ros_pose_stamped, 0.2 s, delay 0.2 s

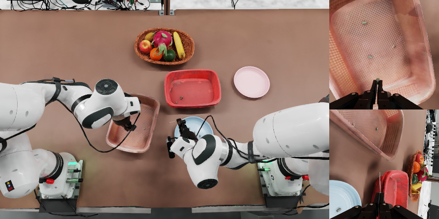R 190 -46 136, 79 21 -58, 56 15 82, 4. L 168 201 108, -13 -4 -99, -54 -83 10, 5. Camera -89 23 1049, 35 0 -94, -1 -100 0
right_pose: {position: {x: 0.1896, y: -0.0459, z: 0.1356}, orientation: {x: 0.538, y: 0.706, z: 0.365, w: 0.280}}
right_gripper: {position: 0.0042}
left_pose: {position: {x: 0.1681, y: 0.2007, z: 0.1080}, orientation: {x: 0.956, y: -0.287, z: -0.055, w: 0.037}}
left_gripper: {position: 0.0054}

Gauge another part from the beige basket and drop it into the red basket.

right_pose: {position: {x: 0.1895, y: -0.0460, z: 0.1356}, orientation: {x: 0.538, y: 0.706, z: 0.365, w: 0.280}}
right_gripper: {position: 0.0000}
left_pose: {position: {x: 0.1710, y: 0.1304, z: 0.1346}, orientation: {x: 0.886, y: -0.442, z: -0.105, w: 0.094}}
left_gripper: {position: 0.0002}
